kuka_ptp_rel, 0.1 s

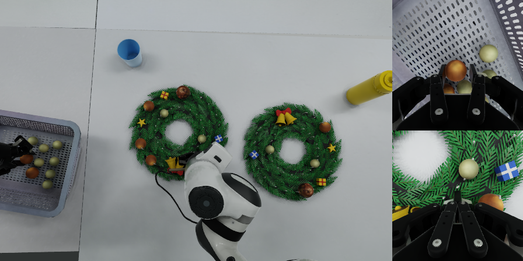R joints 49 15 -10 -126 -24 156 57, 486 -14 32, 35 4 -94, 8 -100 -2, 0. L joints 7 -6 4 -140 1 136 -37, 456 529 64, 0 0 -100, 77 -63 0, 42. Camera 435 1 867, 15 -1 -99, 2 -100 1

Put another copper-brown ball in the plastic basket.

R: GRIP(0.3)
L: PTP_REL {A1 0.07, A2 -0.03, A3 -0.07, A4 -0.04, A5 -0.01, A6 0.00, A7 -0.02}
L: GRIP(42.0)
